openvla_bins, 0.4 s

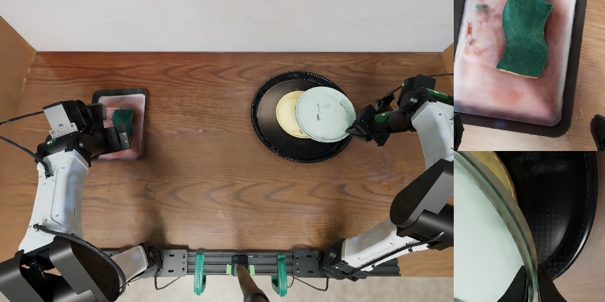R 373 -61 740, -31 9 95, 73 66 18, 8. L -334 -34 706, -8 -15 99, 98 -18 6, 91. Camera 789, 0 -34 -94

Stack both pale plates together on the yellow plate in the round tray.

108 118 168 129 125 119 0 128 128 128 128 128 128 255
